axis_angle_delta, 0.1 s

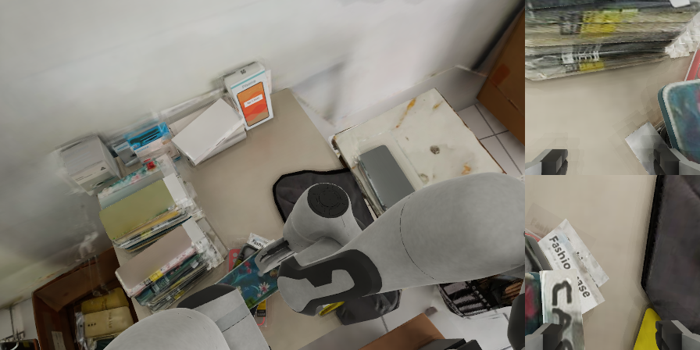R 397 -56 57, -2 16 -99, 10 -98 -16, 62. L 343 197 50, 17 -12 -98, 4 -99 13, 62. Camera 250 89 962, 35 -17 -92, -43 -90 0

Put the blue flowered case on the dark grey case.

right position: 0.3 1.7 -1.9; rotation: 0.57 0.21 -0.79 0.7; gripper: 6.4
left position: 2.7 -1.7 -0.4; rotation: -0.80 -0.37 -0.47 2.4; gripper: 6.4
